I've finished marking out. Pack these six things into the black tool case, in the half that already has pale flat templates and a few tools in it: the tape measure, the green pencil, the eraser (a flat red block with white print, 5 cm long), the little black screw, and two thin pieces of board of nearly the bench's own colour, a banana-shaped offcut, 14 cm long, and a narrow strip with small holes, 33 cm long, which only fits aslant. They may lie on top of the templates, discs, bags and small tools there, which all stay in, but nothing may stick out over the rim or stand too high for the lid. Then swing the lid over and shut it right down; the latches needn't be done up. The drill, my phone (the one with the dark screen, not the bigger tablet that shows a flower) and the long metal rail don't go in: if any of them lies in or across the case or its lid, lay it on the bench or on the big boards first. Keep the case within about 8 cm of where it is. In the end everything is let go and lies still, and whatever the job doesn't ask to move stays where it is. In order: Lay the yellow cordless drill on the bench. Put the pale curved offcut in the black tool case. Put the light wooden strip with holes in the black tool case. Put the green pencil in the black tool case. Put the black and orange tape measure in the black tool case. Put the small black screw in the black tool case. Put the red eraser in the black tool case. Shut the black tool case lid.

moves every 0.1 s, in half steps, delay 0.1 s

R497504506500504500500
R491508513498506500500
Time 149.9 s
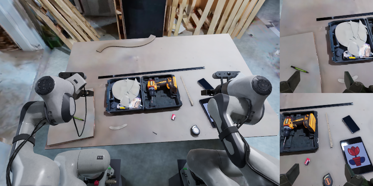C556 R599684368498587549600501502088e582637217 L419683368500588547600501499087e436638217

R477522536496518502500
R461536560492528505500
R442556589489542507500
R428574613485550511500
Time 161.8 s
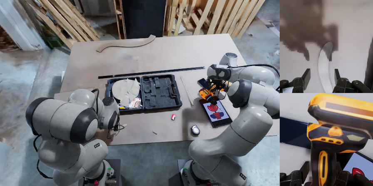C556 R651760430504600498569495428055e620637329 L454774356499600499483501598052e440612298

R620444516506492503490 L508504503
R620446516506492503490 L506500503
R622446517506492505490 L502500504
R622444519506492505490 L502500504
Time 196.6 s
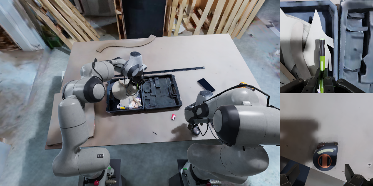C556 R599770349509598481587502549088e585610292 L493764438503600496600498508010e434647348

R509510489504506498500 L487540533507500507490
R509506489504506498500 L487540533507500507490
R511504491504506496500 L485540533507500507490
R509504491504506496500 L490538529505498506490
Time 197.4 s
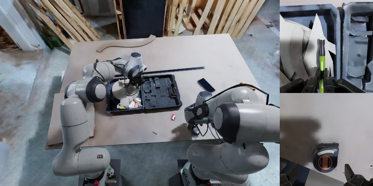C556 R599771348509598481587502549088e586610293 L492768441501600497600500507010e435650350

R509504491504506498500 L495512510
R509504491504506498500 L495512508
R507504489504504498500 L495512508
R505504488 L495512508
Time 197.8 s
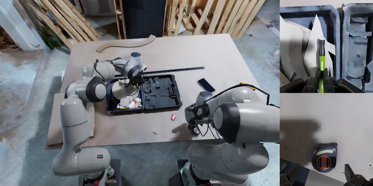C556 R600771349509598481588501548088e586610293 L492768441501600498600499507010e435650350

R501502490 L495512508
R499500492 L495514508
R499500494 L495514508
R499500494 L497512506
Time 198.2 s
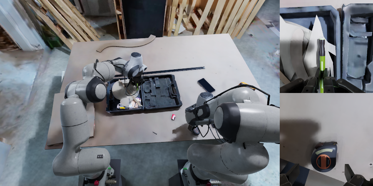C556 R600771348509598482588500548088e586610293 L492768442500600498600500507010e435650350

R499500494 L497510506
R499500494 L499510506
R499500494 L499510506
R499498494 L499510506
R500498496 L497510506
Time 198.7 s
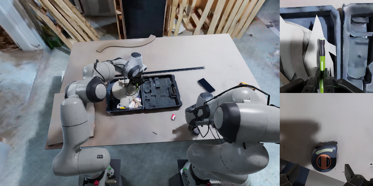C556 R600772347509598482588500547088e586610293 L492768442500600498600500507010e435650350

L497510506
R502496500 L499508506
R502496500 L501508506
R500496500 L501506506
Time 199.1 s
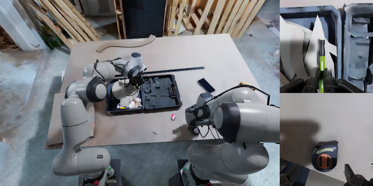C556 R600772347509598482588500547088e586610293 L492768442500600498600500507010e435650350

R500496500 L501506506
R500502500 L498506504502498500520
R500510502 L498506504502498500520
R502524502500502500500 L498506504502498500520
R500536502500504500500 L498506504502498502509
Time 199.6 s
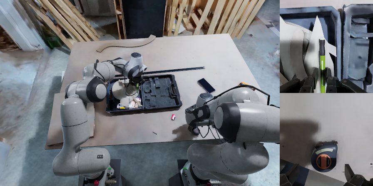C556 R601772347511598483588499548088e587611295 L492768442500600498600500507030e436650350

R500540502 L498498504
R500542502498506502500 L498490502
R500532504496504502500 L494462501
R501524510 L486436497
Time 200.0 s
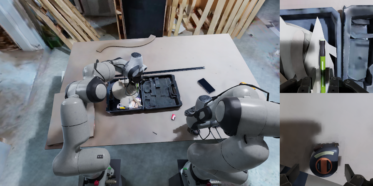C556 R600777346510598483589499546088e589612299 L492768443500600499600500507030e435650350

R501514514 L453412486
R503506514 L419392471
R503504512500502502460 L377400452
R503502512500502500460 L352418435494500499500
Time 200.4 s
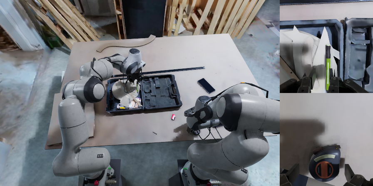C556 R600779347510598482589500545087e591613302 L484756446498600503600501509030e432644346

R503502510500500500460 L339442422492502497500
R503500510500500500466 L336456416492502497500
R499498506500500500478 L344464417494502497500e460416407
R499496506500500500478 L353466421496502496500e472422408
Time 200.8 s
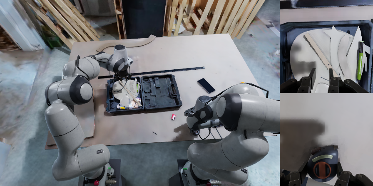C556 R600779347510598482589499545059e591613302 L459749441498600500600502509030e423634337

R499488506500500500460 L357464424
R499480506500500500460 L353462427
R491450511500500500460 L353462428
R483420514 L353462430
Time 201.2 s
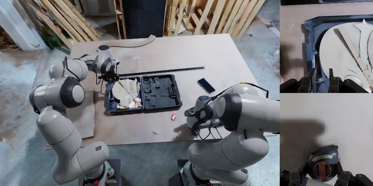C556 R600779347509598482590500544059e590612300 L436744434498600499600502508030e417627328

R451396532500514500490 L370466435
R418382551502526498490 L386470442
R380398569502540498490 L413476449
R356422579502550498490 L434480456
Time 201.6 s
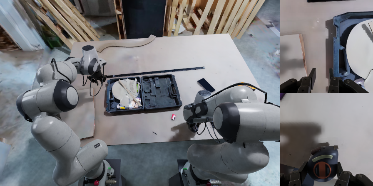C556 R592767353507598481594500533059e584610293 L415740429497600499600503508030e415623321

R341448582500556500490 L458484461
R335466585498558504490 L475488466
R333478587497558506490 L491490471
R329486589493558509490 L502492472
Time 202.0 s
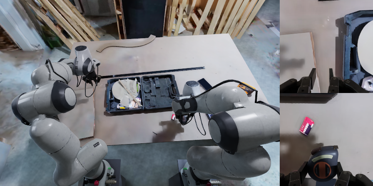C556 R571760365505598483600496505059e580611293 L408739427497600499600503508030e414622319

R325490590493558511490 L506492473
R321492590491560511490 L506492473
R319490588491560511490 L506492475
R319488588491560511490 L506492475
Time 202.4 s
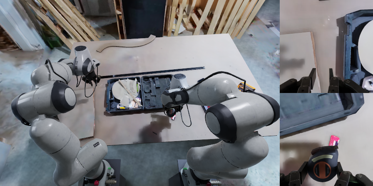C556 R550759378499599484597497475059e580613304 L409739427498600499600502508030e414621318

R319484588491558511490 L502492478
R319482586493558511490 L500492482
R319482586493558511490 L501494484
R321482586493558509490 L501496486
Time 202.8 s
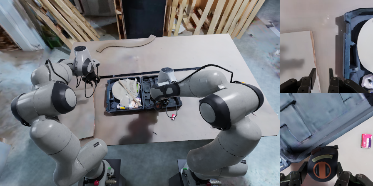C556 R526757391492599486585500447059e577619316 L409739426498600499600502508030e415621317

R325484588493558507490 L501496486
R329484591493558507490 L501496486
R331486593492556505490 L503496486
R333486593492556503490 L503496486
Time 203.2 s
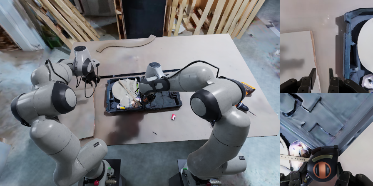C556 R502755403485598490564502423059e571626326 L409739426498600499600502508030e415621317

R334486595492554503490 L501496488
R334486595494554503490 L501496490
R334490595494556503490 L501498490
R336492595496556500490 L501498490
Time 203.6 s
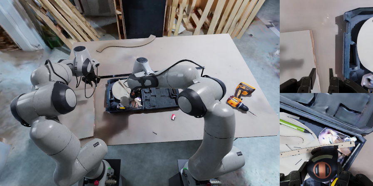C556 R480753416481598494537502407059e560636334 L409738425498600499600502508030e415620317

R349506587496554500490 L501498490
R360520580496550500490 L501498492
R393538564496532500490 L501496492
R420550549496518500490 L499496492
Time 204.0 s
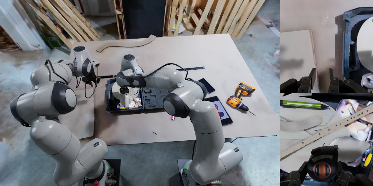C556 R461755426480598499512501401059e549650339 L409739425499600499600501508030e415620317

R449550535496508502490 L499498494
R468542523 L501498494
R479528514 L501498494
R483514508 L502498496
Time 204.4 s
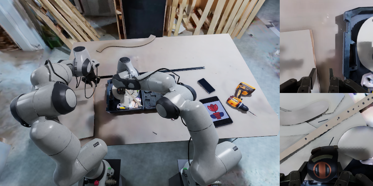C556 R456765430480598499508500400059e544661342 L409738425499600499600501508030e415620316

R480502504 L502498496
R480496502 L502498496
R480492502 L502498496
R480490502 L502498496
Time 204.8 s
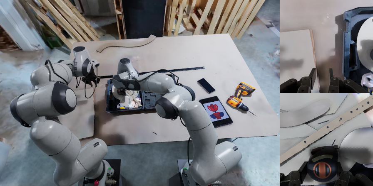C556 R456767430480598499508500400059e543663343 L409738425499600499600501508030e415620316

R480490502 L500498496
R480490502 L500498496
R482490502
R484492501
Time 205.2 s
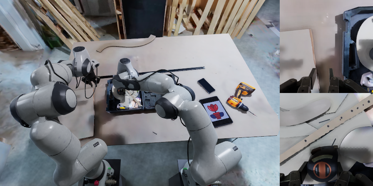C556 R455766431480598499508501400059e543663343 L409738424499600499600501508030e415620316

R490496499
R496498498
R498498496
R498498496
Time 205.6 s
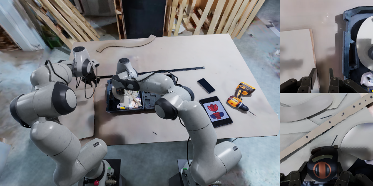C556 R454766431479598500508501400059e542664343 L409738424499600499600501508030e416620316

R498496496
R498496496
R498496496498500498528
R498496496498500498528
R498496496498500500528
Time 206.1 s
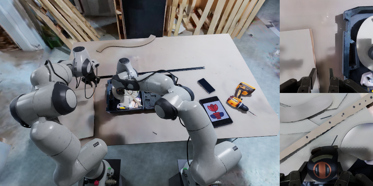C556 R454766431480598499508501400065e542664343 L409738424499600499600501508030e416620316

R498498496498500500521
R500492496498500500508
R501484494
R509456493
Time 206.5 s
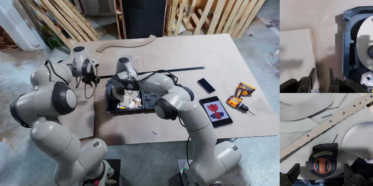C556 R454765432479598500508502400086e542663343 L409738424499600499600501508030e416620316

R521430488
R560410479 L508502495500498500500
R600400467 L515504491
R646418451494500499500 L542510472500490500500
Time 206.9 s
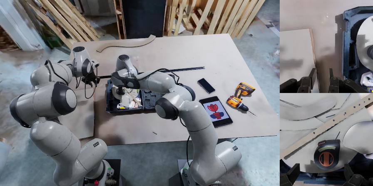C556 R456756434479598502507504400086e545657341 L409738424500600499600501508030e416619315

R677440436492498499500 L566512456500484500500
R690460425492496501500 L600516431500476502500
R692474419494496503500 L623518413500470504500
R687478415494496503500 L636518398501468506500
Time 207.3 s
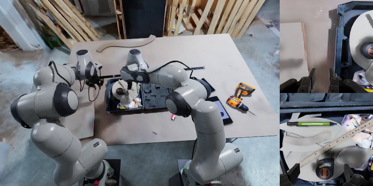C556 R481748432481598500507502400086e556641336 L421742417503600499599498516030e420617312

R681480416 L637518392501466508500
R677478416 L635516390501464508500
R674476419 L633516392501464508500
R674476421 L631516394501464508500
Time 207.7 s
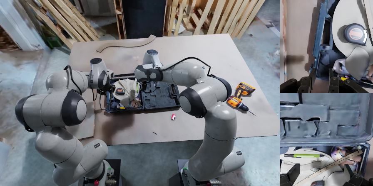C556 R507746426481598498508500400086e568629329 L444746402502600498595498531030e431613305

R674474423 L632518398503464508500
R672474425 L632518400503464506500
R668476427 L632518402503464506500
R666476427 L632518402503464506500
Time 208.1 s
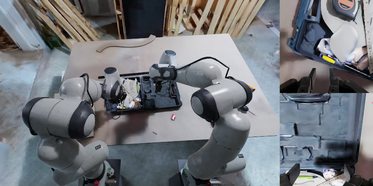C556 R534743420481598498508499400086e576621320 L465751387502600498588499547030e440612298

R662476428 L634516404503464506500
R660476426 L638516406505466506500
R658476424 L640518405504466504500
R656476424501498506500 L640518405504466504500
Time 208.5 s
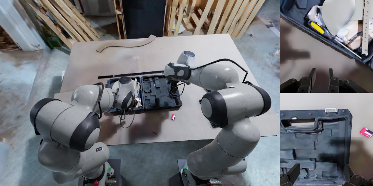C556 R560740415482598498508500400086e582616311 L485755372501600498579501561030e445611293

R652476426501498506500 L642520405502466502500
R650476429501498506500 L644524407502464502500
R648476429501498506500 L649532411502464502500
R647478431501498506500 L649544415500466496500
